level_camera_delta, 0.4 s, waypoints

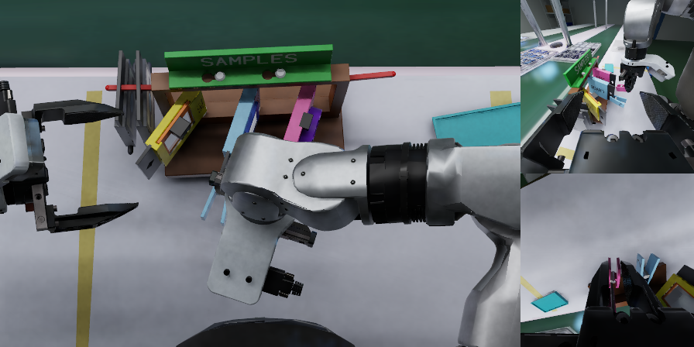R -5 767 117, -3 100 -9, -95 0 31, 15. L -132 666 162, 95 27 18, 19 -1 -98, 82. Camera 847, -1 98 22, 100 1 0

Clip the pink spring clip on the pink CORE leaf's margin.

R502502501500500499485 L500500500500500500501
